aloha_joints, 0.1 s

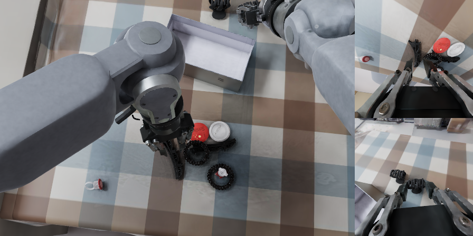R joints -16 73 -36 34 54 -19 -4, 692 -141 49, 57 25 -78, 39 -92 -1, 46. L joints 28 -81 32 -62 -129 24 -78, 363 -11 35, -21 -11 -97, 41 -91 1, 27. Camera 247 -39 745, 25 4 -97, 11 -99 -1
[0.486, -1.421, 0.553, -1.080, -2.258, 0.423, -1.362, 0.31, -0.285, 1.267, -0.636, 0.597, 0.944, -0.336, -0.075, 0.52]

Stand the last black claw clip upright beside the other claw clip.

[0.437, -1.421, 0.671, -1.009, -2.314, 0.401, -1.275, 0.30, -0.282, 1.298, -0.644, 0.529, 0.937, -0.308, -0.096, 0.38]
